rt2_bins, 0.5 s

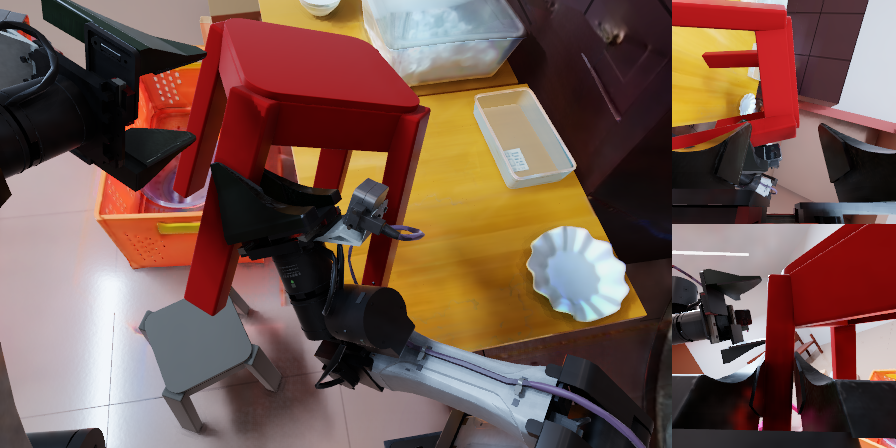R 293 40 436, 74 27 62, 65 -54 -54, 29. L 328 78 508, 70 -61 -38, 25 -30 92, 87. Camera -6 3 854, 46 -12 -88, -16 -99 5

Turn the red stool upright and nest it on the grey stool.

0 128 128 128 127 128 129 255 128 128 128 128 128 128 0
